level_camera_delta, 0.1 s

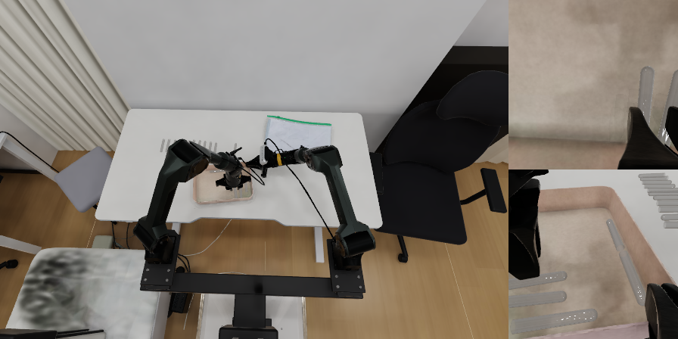R -35 1052 580, -94 35 2, 3 1 100, 4. L -99 1062 473, -4 100 4, 99 3 16, 20. Camera 1106, -1 88 47, 100 1 0

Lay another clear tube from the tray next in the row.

R502508498499500497499 L502504497499501500499
